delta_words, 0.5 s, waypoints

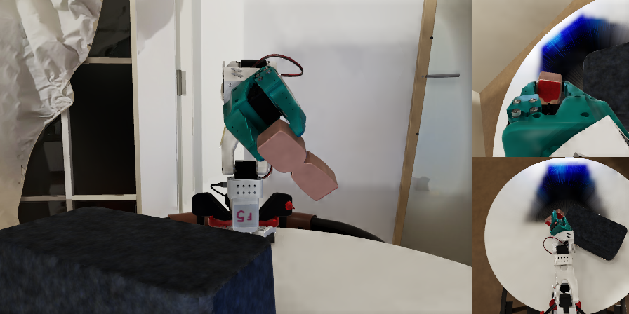R 32 19 280, 5 48 -88, -78 57 26, 28. Camera 201, 0 12 99, 100 0 0

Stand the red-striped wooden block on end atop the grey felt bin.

R left 120 down 13 away 16 tipnear 15 cw 13 tipleft 40 close 28
